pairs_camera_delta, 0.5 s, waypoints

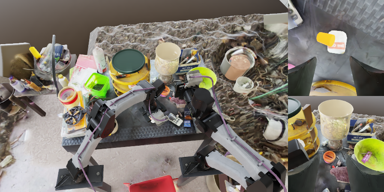R 174 -62 800, -21 -79 58, 98 -21 8, 54. L 47 97 978, 27 66 71, -84 52 -16, 69. Camera 924, -2 -55 -84

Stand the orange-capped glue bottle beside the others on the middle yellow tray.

R: position x=+0 y=+0 z=+0 grip=-1 | L: position x=+8 y=+5 z=+0 rotation rx=-0.3 ry=+0.3 rz=+0.7 grip=+1
